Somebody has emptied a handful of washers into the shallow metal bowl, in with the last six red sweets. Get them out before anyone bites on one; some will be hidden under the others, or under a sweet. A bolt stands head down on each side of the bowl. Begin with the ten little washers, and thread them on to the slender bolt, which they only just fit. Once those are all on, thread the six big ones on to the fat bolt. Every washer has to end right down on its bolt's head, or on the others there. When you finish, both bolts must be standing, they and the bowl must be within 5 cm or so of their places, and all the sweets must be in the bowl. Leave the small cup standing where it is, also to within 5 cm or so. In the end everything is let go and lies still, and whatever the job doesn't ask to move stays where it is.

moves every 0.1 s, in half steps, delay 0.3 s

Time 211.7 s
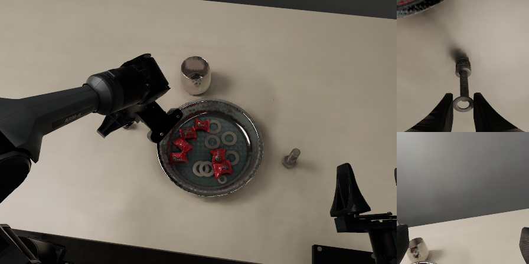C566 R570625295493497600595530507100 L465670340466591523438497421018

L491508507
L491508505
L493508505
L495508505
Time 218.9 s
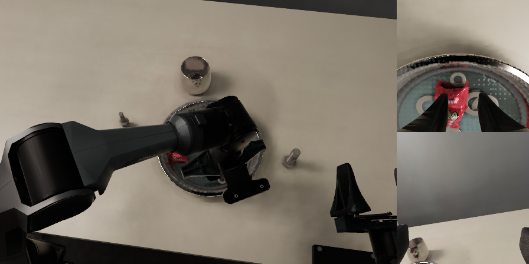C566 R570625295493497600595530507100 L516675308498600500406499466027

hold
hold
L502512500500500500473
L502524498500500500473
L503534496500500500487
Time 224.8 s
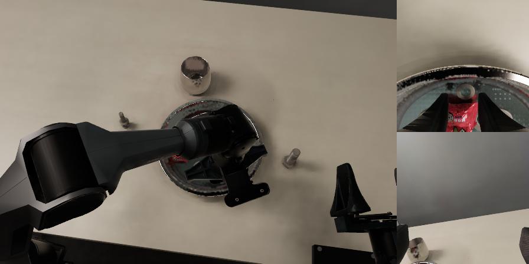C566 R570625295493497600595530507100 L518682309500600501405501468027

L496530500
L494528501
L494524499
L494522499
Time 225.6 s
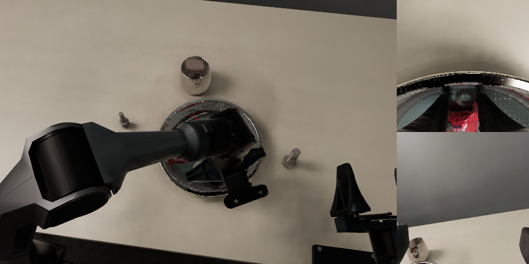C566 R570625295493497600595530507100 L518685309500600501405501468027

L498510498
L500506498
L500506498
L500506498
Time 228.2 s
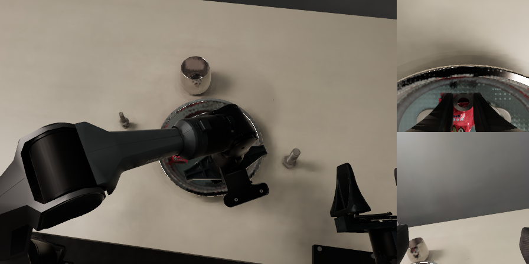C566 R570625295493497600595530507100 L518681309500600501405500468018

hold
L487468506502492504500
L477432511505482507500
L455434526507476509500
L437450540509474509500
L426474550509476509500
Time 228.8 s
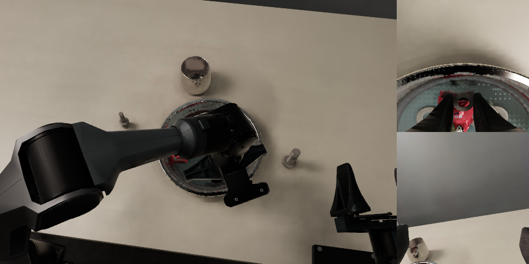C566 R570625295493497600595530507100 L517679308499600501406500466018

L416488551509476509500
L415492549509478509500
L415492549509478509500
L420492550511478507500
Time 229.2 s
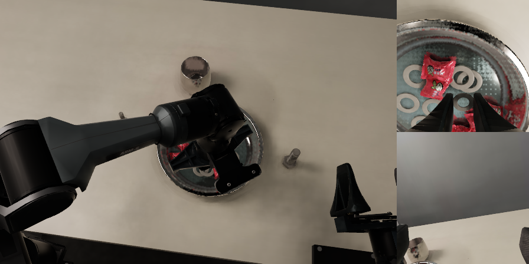C566 R570625295493497600595530507100 L508670314495600504412498453018

L422492552511478507500
L422494552511478507500
L422494552513478504500
L422492552513480504500
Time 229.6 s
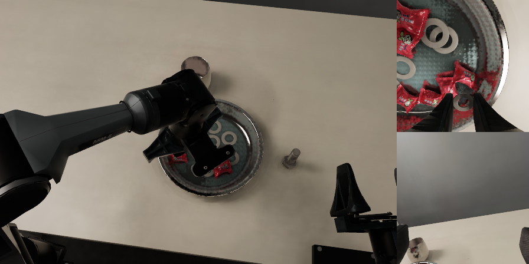C566 R570625295493497600595530507100 L495669321489599507419496442018

L422492552513480504500
L426492552513480504500
L431494547513482504500
L443494541512486502500
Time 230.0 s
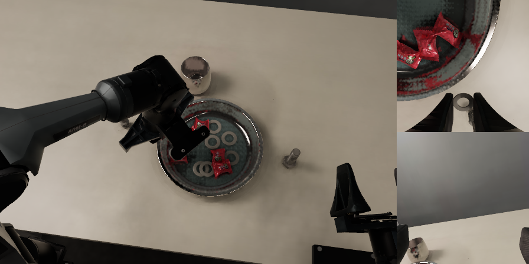C566 R570625295493497600595530507100 L482667328485598511427496432018

L452496534510488503500
L461496529508490501500
L471504524506494501500
L478510521
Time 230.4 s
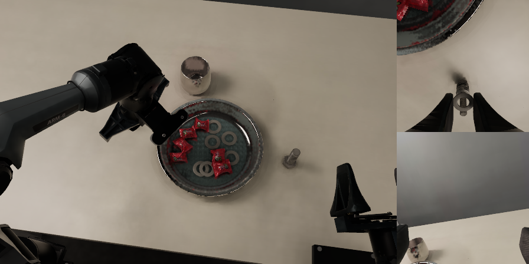C566 R570625295493497600595530507100 L471666334481597514435498424018

L484514518
L490514515
L490514513
L490518513
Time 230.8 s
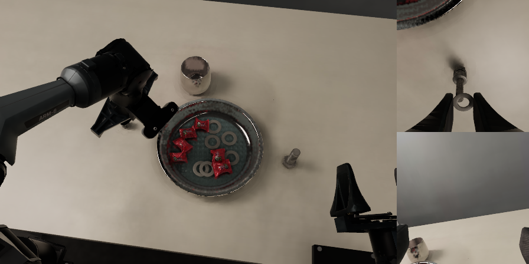C566 R570625295493497600595530507100 L467666337480597516438500421018

L488520514
L488518514
L491516511
L495514507
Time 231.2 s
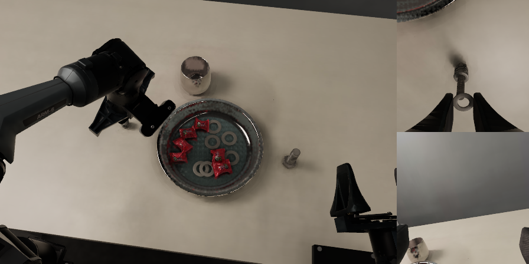C566 R570625295493497600595530507100 L465667339481597516439502421018

L497514504
L497514504
L497512504
L499506504
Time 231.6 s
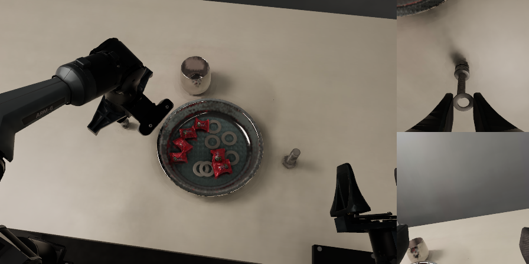C566 R570625295493497600595530507100 L465667340481597517439502421018

hold
hold
hold
hold
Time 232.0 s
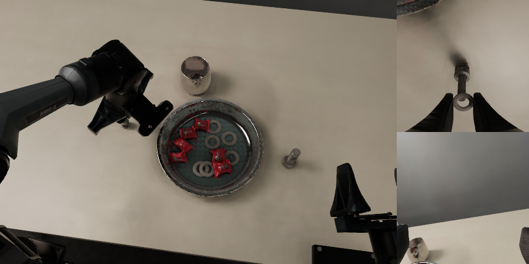C566 R570625295493497600595530507100 L464669340480597517438501422018

L500502502
L502506504
L501508506
L501508506
L499508506
L497506506
L495506507
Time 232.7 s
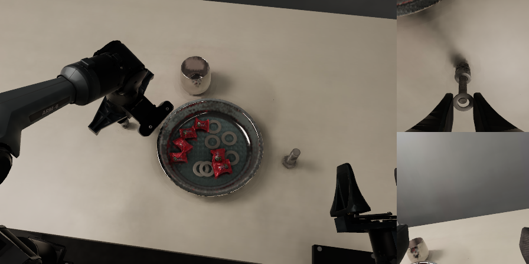C566 R570625295493497600595530507100 L464670341480597517438501422018

L493508505
L493508505
L493508505
L492508503
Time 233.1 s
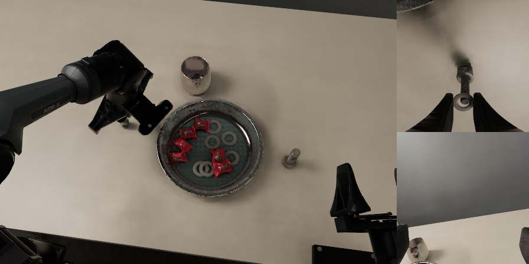C566 R570625295493497600595530507100 L464671342480597517438501422018

L494508503
L496506500
L496506499
L498508496
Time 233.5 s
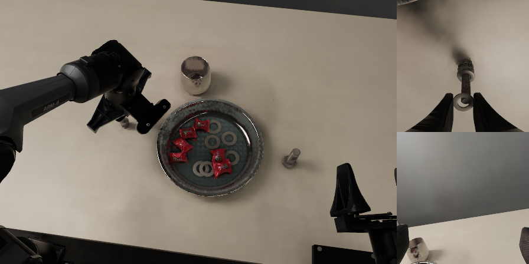C566 R570625295493497600595530507100 L463672343481597517438501422018

L500510496
L499514494
L500500500
L500500500500500500500
hold
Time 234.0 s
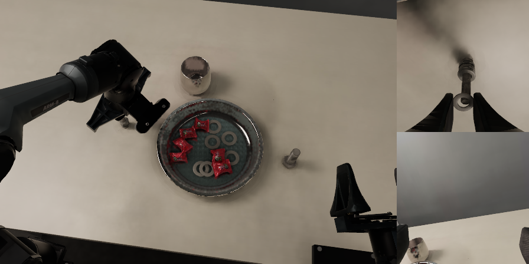C566 R570625295493497600595530507100 L462672343481597518438502422018

hold
L500498498
L501494496
L503486494
L507478493
L520468481498498500500
L529462472
L538460469
L537462471500498496500
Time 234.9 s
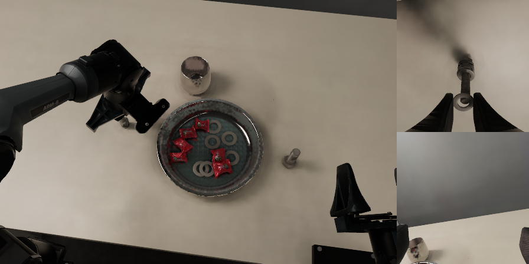C566 R570625295493497600595530507100 L462671343480596517438501422018

L526470481
L511480493
L502490502
L499494506
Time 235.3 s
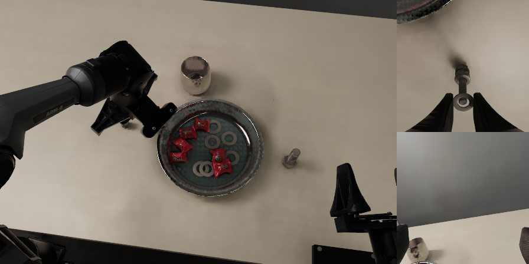C566 R570625295493497600595530507100 L466668339478596516437499422018

L501494506
L499498506
L497502506
L495504507
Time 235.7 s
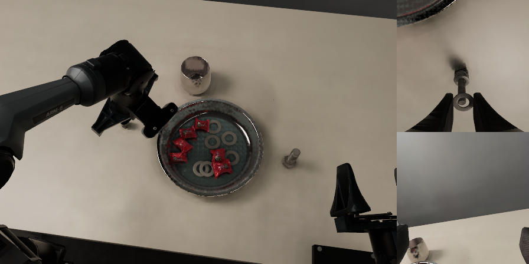C566 R570625295493497600595530507100 L466668339478596515437498422018

L497504506
hold
hold
hold
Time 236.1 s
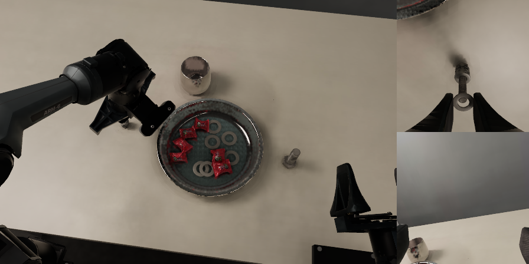C566 R570625295493497600595530507100 L465669340479597516438499422018

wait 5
L498502502
L497506504
L495508505
L495510505
L493512505
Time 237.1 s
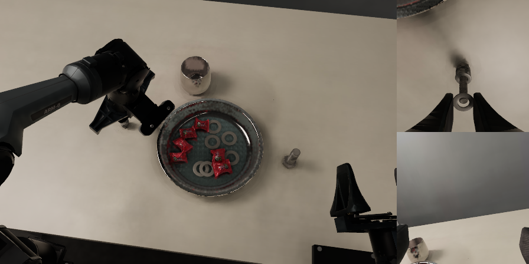C566 R570625295493497600595530507100 L465669341480597516438500422018

L491512505
L491512505
L491512505
L493510505
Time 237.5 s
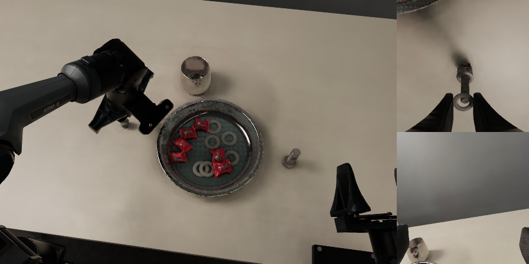C566 R570625295493497600595530507100 L464670341480597516438501422018

L492510503
L494508503
L494506501
L498506500
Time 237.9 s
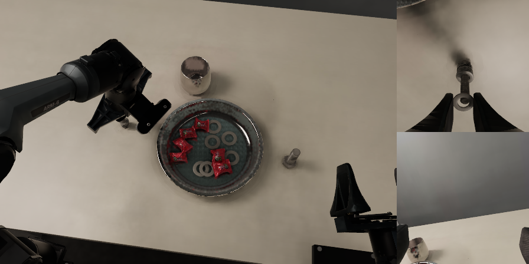C566 R570625295493497600595530507100 L463671342481597516438501421018

L498508498
L498512500
L500514498
L500512500
L498512498
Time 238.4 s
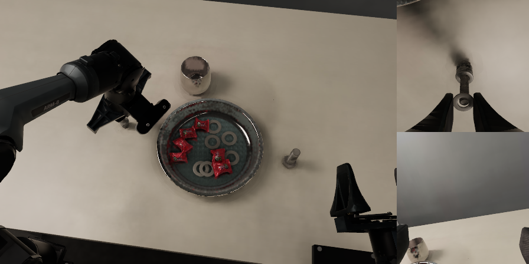C566 R570625295493497600595530507100 L463672342481597516438501421018

L498512498
L498512498
L498512498
L498512498
L500500500500500500500
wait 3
L500496500
L498492498
L500484498
L502476498
L516466486
L528460478500502502500
L535456473
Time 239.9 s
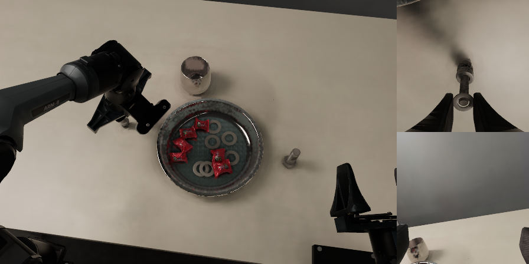C566 R570625295493497600595530507100 L463672342481597516438501422018

L533456476
L522464485
L508478497
L499486504
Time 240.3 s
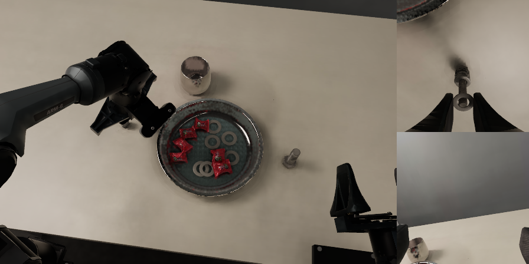C566 R570625295493497600595530507100 L466670339479597515436498423018

L493492509
L495492509
L493496509
L493498509
L491500511
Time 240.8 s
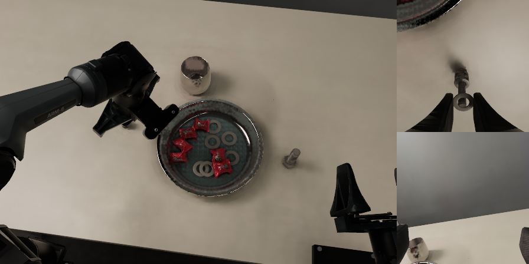C566 R570625295493497600595530507100 L467668338479597515437498423018

L491500509
L495498507
L497496504
L498494502
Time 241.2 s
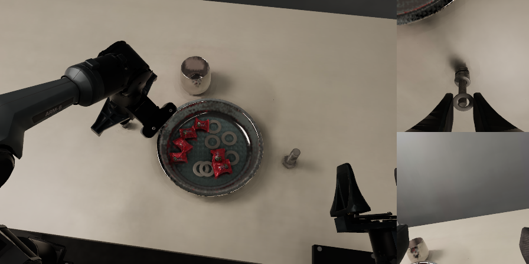C566 R570625295493497600595530507100 L466669339480597516437499422018

L498494502
L498494502
L498494502
L500494502
L500494502
L502494502
L502494502
L502496502
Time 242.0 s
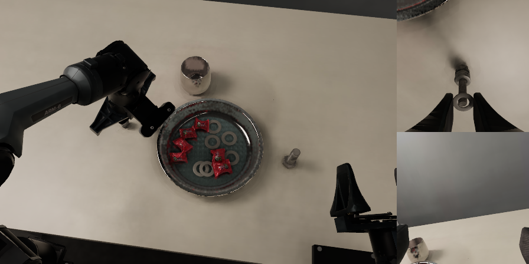C566 R570625295493497600595530507100 L465669340480597516437500422018

L502496502
L502496502
L500496502
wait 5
L497504504
L493506507
L493508507
L493510507
L493514507
L491516505
L491518505
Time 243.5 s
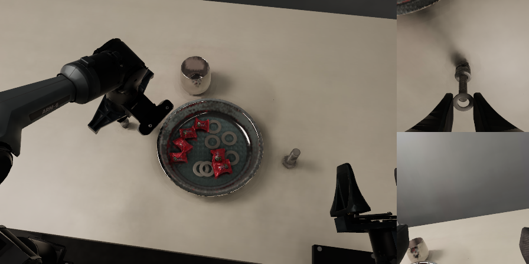C566 R570625295493497600595530507100 L464669341480597516438500422018

L490520503
L490522501
L488524500
L488524500
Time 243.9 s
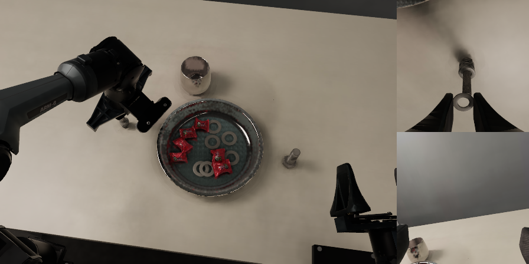C566 R570625295493497600595530507100 L463669342481597517438502422018

L490522497
L494520497
L495520495
L497522492
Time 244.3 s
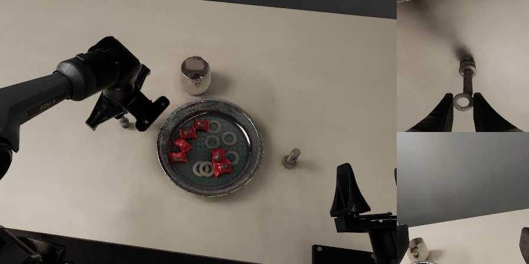C566 R570625295493497600595530507100 L463670343482597517438502422018

L497526492
L497524494
L498520496
L497520494
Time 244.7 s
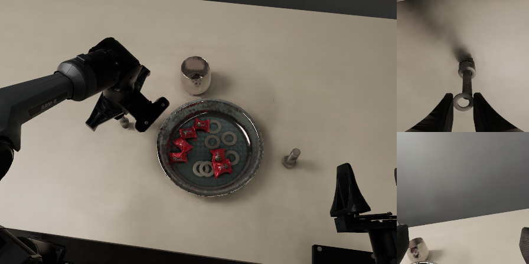C566 R570625295493497600595530507100 L462671343481597517438502422018

L497520492
L497520492
L495520491
L500500500500500500500
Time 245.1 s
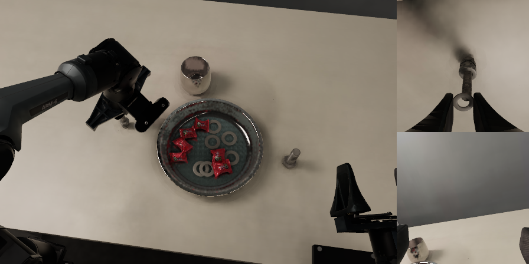C566 R570625295493497600595530507100 L462671344482597518437502422018

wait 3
L500498496
L499496494
L501488494
L503480496
L518472482498498500500
L529466470498498500500
L534462465498498500500
L532466468
L522474479
L507486493
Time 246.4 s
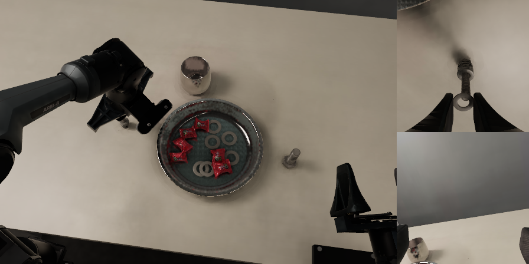C566 R570625295493497600595530507100 L464669341480596517437500423018

L498494502
L495498505
L497500504
L495502507
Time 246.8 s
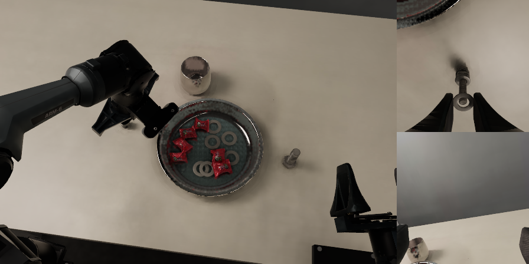C566 R570625295493497600595530507100 L467668339479596516437499423018

L493506507
L491508507
L493508505
L494506503
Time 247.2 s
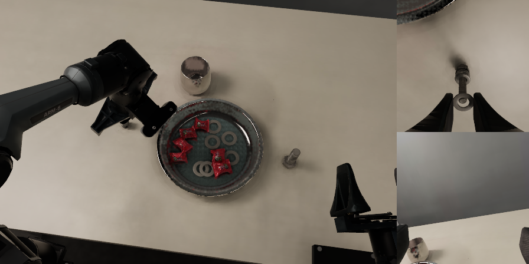C566 R570625295493497600595530507100 L466668339479596516438500422018

L498504500
hold
hold
hold
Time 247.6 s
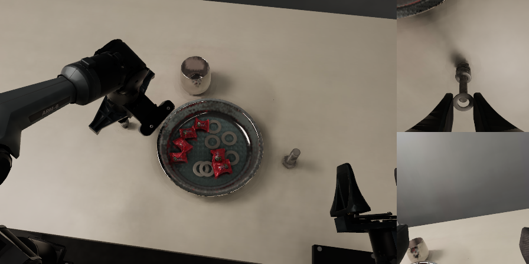C566 R570625295493497600595530507100 L465669340480597517438501422018

L496506502
L495512505
L495512507
L495512507
L495508507
L493508507
L493508505
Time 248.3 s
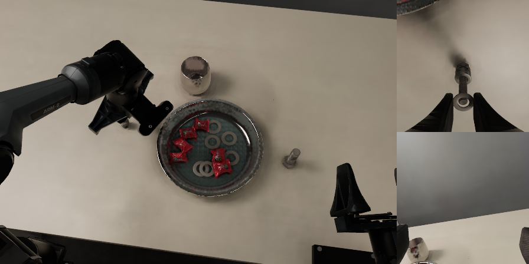C566 R570625295493497600595530507100 L464670341480597516438500422018

L493508505
L495506505
L495506505
L497504504
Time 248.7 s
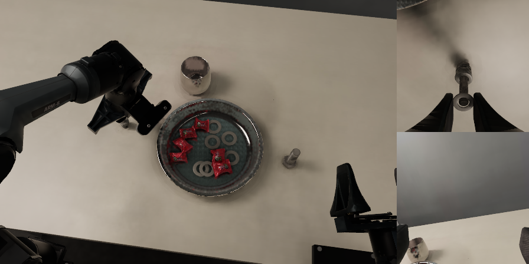C566 R570625295493497600595530507100 L463672342480597516438500422018

L496504502
L500500500
hold
hold
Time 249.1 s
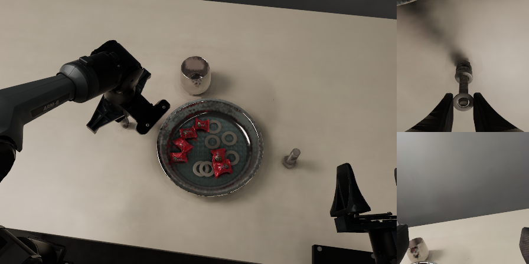C566 R570625295493497600595530507100 L462672342481597516438501422018

hold
L500496500
L500492500
L504484500
L506476497
L518468486
L530462478
L537460473
L535462475
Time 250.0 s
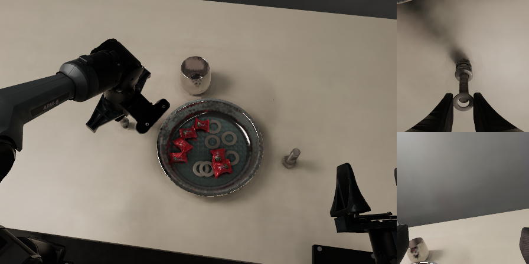C566 R570625295493497600595530507100 L462671342480597516438500422018

L522472483
L509484495
L498492502
L495496507
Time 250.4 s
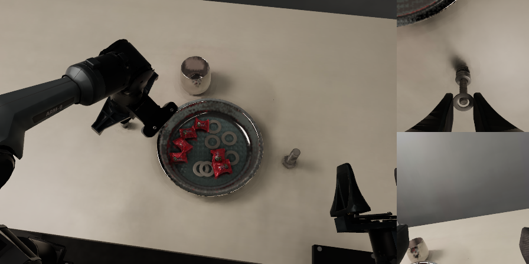C566 R570625295493497600595530507100 L467668339479596516437499423018

L497498506
L495500507
L493504507
L491506509
L493506507
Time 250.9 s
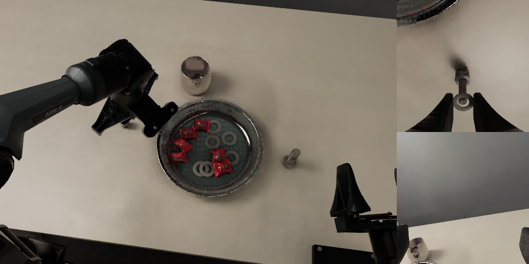C566 R570625295493497600595530507100 L466668339479597516437499422018

L497504504
hold
hold
hold
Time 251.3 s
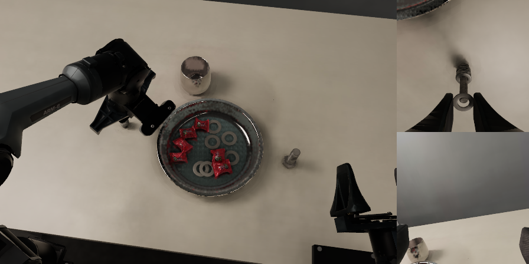C566 R570625295493497600595530507100 L465669340480597516438500422018

hold
L496504502
L493508505
L495506505
L495506505
L495508505
